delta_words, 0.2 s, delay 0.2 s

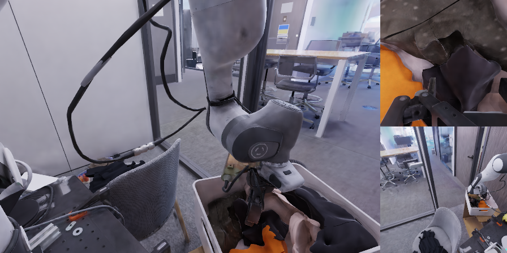R 166 474 404, -13 99 4, 36 1 93, 82. Camera 545, -1 42 91, 100 3 0

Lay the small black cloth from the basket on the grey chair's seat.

R right 3 down 8 away 2 tipaway 1 close 44
